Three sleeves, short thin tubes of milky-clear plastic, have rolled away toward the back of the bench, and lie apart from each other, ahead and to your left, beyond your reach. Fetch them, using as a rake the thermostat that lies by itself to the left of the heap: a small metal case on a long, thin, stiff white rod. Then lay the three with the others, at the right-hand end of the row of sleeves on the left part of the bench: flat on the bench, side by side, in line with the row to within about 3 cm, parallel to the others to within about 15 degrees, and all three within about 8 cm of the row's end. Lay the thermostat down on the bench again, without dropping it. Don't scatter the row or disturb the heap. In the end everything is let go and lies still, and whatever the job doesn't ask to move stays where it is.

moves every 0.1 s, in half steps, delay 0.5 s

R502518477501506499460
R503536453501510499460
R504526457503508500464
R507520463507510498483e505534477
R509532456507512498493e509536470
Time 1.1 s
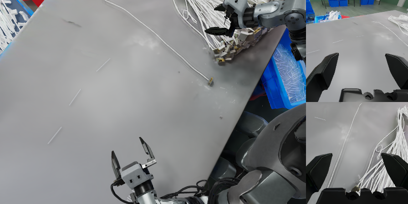C578 R546643347428561533543501590082e610630315 L479643247459528587590497544082e537650202

R501544432503508500500
R498546432503508500500
R500548439507510498500
R500552439506510497500e526532455
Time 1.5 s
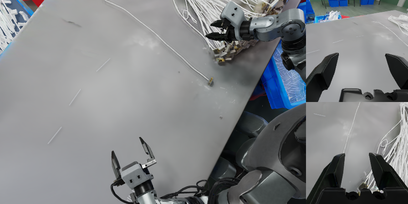C578 R547649341432562539549499587034e609638310 L479643247459528587590497544082e537650202

R501550449507510498500e530522460
R499548449506506500500
R496542455504506501500
R495532465504504501500
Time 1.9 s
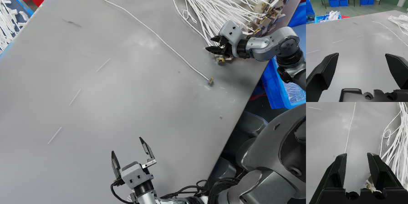C578 R548659329435562543555499584033e611645303 L479643247459528587590497544082e537650202

R496524472
R498520476503502500500
R498516476
R497514477
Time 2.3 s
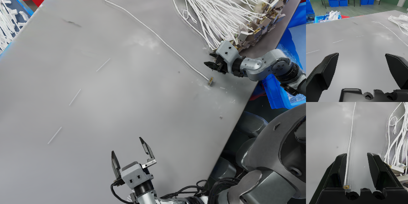C578 R549668322440562549561496579033e614649296 L479643247459528587590497544082e537650202

R499516480
R499516480500500500500
R499514480
R497512480
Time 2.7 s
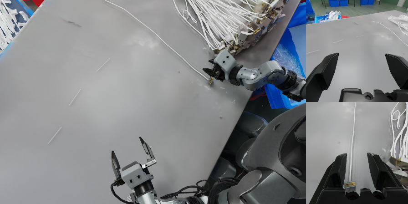C578 R549672318441562552563495578033e616651292 L479643247459528587590497544082e537650202

R498508484
R498506487
R498504490
R498502490
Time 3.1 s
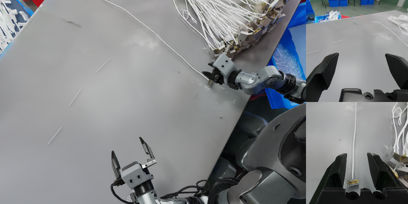C578 R549674317442561553564494577033e617652290 L479643247459528587590497544082e537650202

R498502490
R498502490
R498500493
R498500496
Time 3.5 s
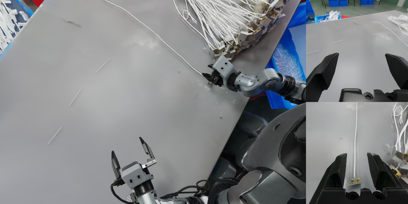C578 R549675316442561554564494577033e617652289 L479643247459528587590497544082e537650202

hold
hold
hold
hold
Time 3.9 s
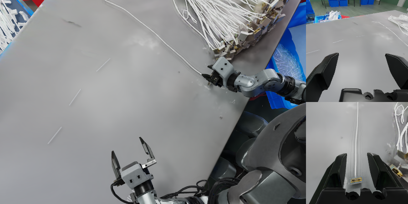C578 R549675315441562553563494577033e617652289 L479643247459528587590497544082e537650202

R497502503500502497491
R493506507501502496491
R490510510501502493495
R492512512501502490500
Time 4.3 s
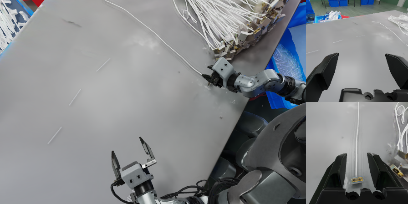C578 R549675315441562553563494577033e617652289 L479643247459528587590497544082e537650202

R492512512501502490500
R493512510498500490500
R493512513498502490500
R492510512500502492500
R492512512500502492500
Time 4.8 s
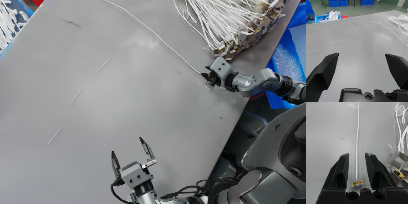C578 R547676316443562554564492577025e614652289 L479643247459528587590497544082e537650202

R492510512500502492500
R492510512500502492500
R492510512500502494500
R493510513500502494500
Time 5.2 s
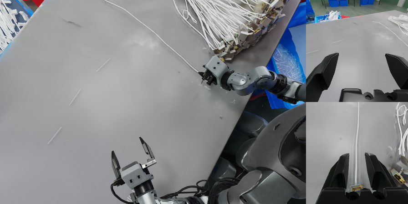C578 R545678318447565554563489577025e610652291 L479643247459528587590497544082e537650202

R492510512500500494500
R489510512500500494500
R492512512501500493500
R490512510501502493500
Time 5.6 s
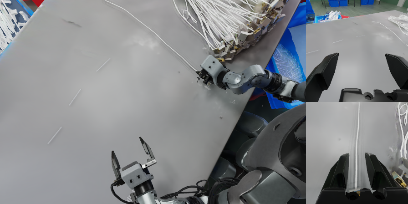C578 R544679319450568554563486576025e607652292 L479643247459528587590497544082e537650202

R490512510501502493500
R489512512501502493500
R490510513501500493500
R492506509
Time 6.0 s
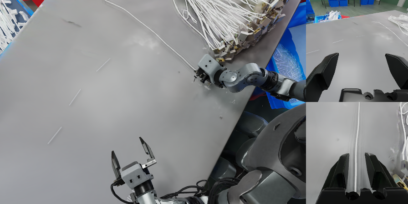C578 R542681321452569554563484576025e605652293 L479643247459528587590497544082e537650202

R495508506
R496512504
R495512506
R497514506
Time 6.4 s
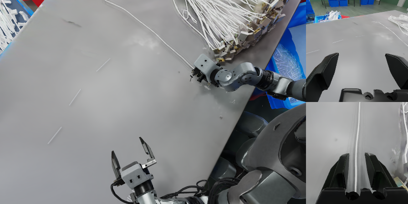C578 R541683322455571554562481576025e602651293 L479643247459528587590497544082e537650202

R499512507
R499514507
R500514506
R500516506
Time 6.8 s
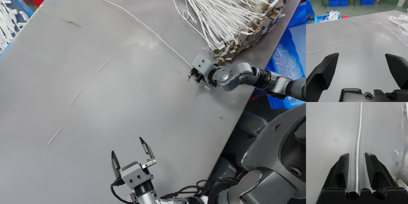C578 R540686322456572554562481576025e601651294 L479643247459528587590497544082e537650202

R500514506
R500510506
R500510506
R500512506
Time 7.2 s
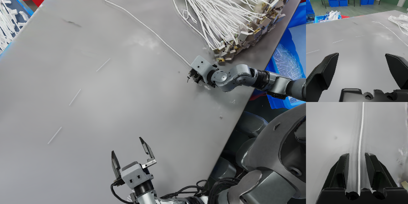C578 R540688322456572554562481576025e601651294 L479643247459528587590497544082e537650202

R500516506
R500500500500500500500
R500500500500500500500
hold
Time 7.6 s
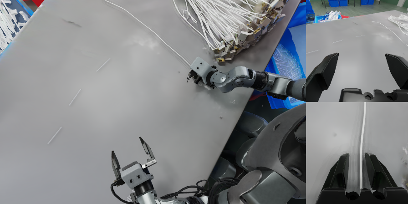C578 R540691322456572554562481576025e602651293 L479643247459528587590497544082e537650202

hold
R500500500500500500475
R500500500500500500475
R500498500500500500488
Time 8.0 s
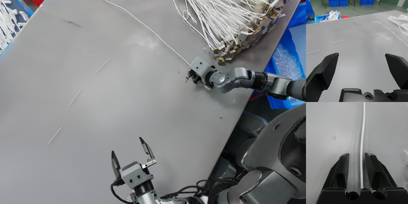C578 R539691323455570555562481576025e602651293 L479643247459528587590497544082e537650202

hold
hold
hold
R496496499493498504498
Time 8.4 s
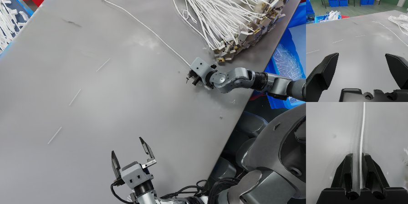C578 R539691323455570555563481576003e602651293 L479643247459528587590497544082e537650202

R493494493486494509498
R488492489475490515498
R487490485468490519498
R487492485464488521498
R488492483464488521498
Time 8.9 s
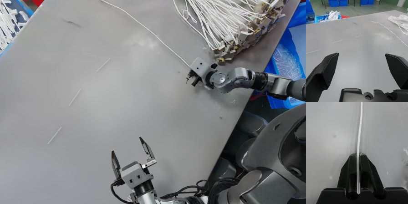C578 R539691323454570554562482576003e602651294 L479643247459528587590497544082e537650202

R490494488464488521498
R490496488462490522498
R493498493465490522498
R493498493465490522498
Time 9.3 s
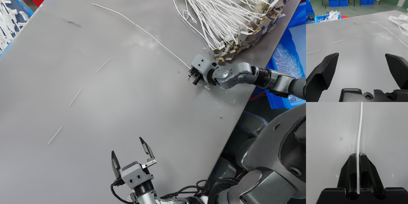C578 R537690320444573539558501581003e604650296 L479643247459528587590497544082e537650202

R493498496469492521498
R494496500474494516498
R494494503485496510498
R496492507495500506498
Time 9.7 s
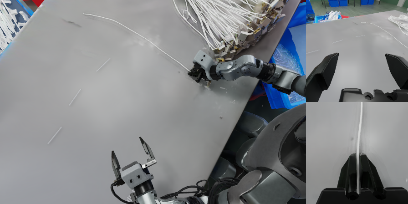C578 R535690317433572518549525583003e607649298 L479643247459528587590497544082e537650202

R499494510507504501516
R499494513517504500516
R500496514531504496512
R502498513539504493500
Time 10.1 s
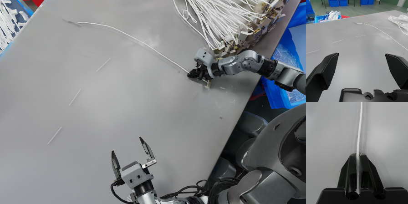C578 R535690316426568503542542581003e608648300 L479643247459528587590497544082e537650202

R500498511542504493500
R500496514544504492500
R503498514544504492500
R502498513544504492500
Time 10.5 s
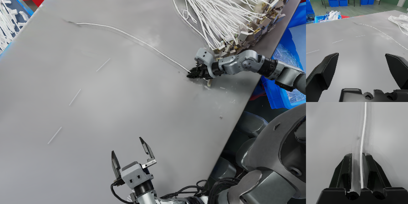C578 R535690317427568509544535583017e608648299 L479643247459528587590497544082e537650202

R502498513545504493500
R502498513546504492500
R503498511545504490500
R503498511545502490500
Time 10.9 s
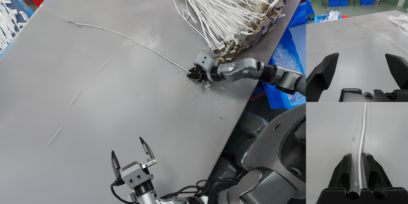C578 R536690318432568528547511588017e609649297 L479643247459528587590497544082e537650202

R503500511538502492500
R502498510530502495500
R500498506518502498483
R500496506508500500483
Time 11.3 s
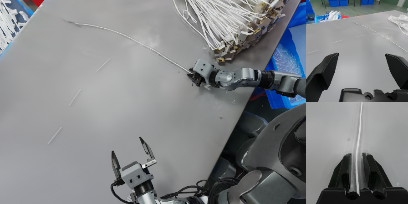C578 R536690320436562546549486586017e608651295 L479643247459528587590497544082e537650202

R499496504504500501493
hold
hold
hold
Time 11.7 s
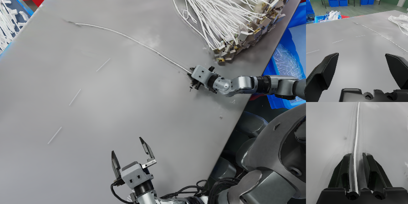C578 R537691321439556557549469582007e607651293 L479643247459528587590497544082e537650202

R493486496499494501497
R486474492496486502497
R474454481492472503497
R464440474486464503497
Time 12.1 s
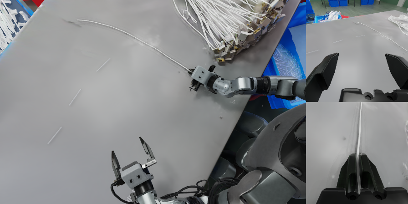C578 R536691321439555557549468582003e607651293 L479643247459528587590497544082e537650202

R457442467483460503497
R452450463480462501497
R449468460480462498497
R447480461480462495497
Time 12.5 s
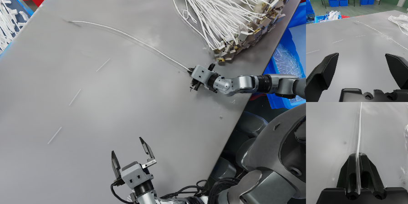C578 R534687320434554552542469585003e607650296 L479643247459528587590497544082e537650202

R445492462481462493497
R447502461480462492497
R444498461480464492497
R447496461481466493497
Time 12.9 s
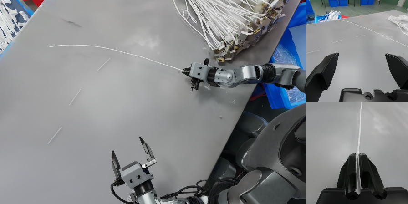C578 R525677314423557529520478595003e603645303 L479643247459528587590497544082e537650202

R464500474486476495497
R471500481487480496497
R471496484489482498497
R467490485490484499497
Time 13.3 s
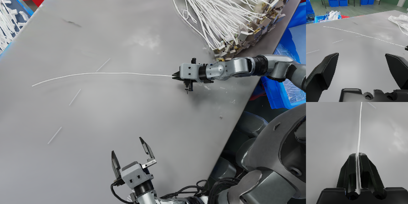C578 R515675307421561504495487599003e595641306 L479643247459528587590497544082e537650202

R474494489493488499497
R480494492494490500497
R483494495496492499497
R480490495496492502497
